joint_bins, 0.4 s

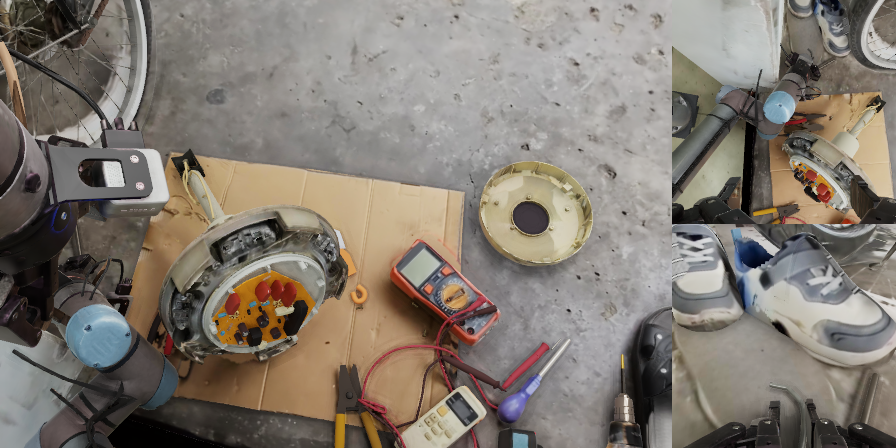R joints -19 -160 -53 -7 91 -180, 452 594 15, 23 73 -64, 95 -31 0, 22. L joints -78 -83 -67 -118 95 93, 410 281 533, 2 9 -100, 98 18 4, 88. Camera 338 9 1035, 36 16 -92, 40 -92 0

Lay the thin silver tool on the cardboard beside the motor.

128 128 129 127 128 128 1 128 128 128 128 128 128 254
